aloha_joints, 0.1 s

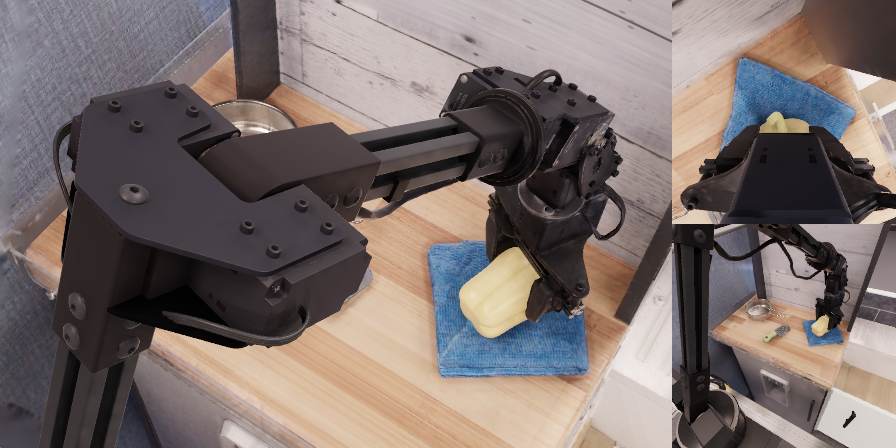R joints -12 26 7 1 58 18, 356 -81 40, 1 -1 -100, -51 -86 1, 40. Camera 5 -166 595, 46 32 -83, 57 -82 0
[-0.202, 0.447, 0.115, 0.020, 1.012, 0.310, 0.76]

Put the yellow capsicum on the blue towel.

[-0.191, 0.464, 0.117, 0.028, 0.995, 0.308, 1.00]
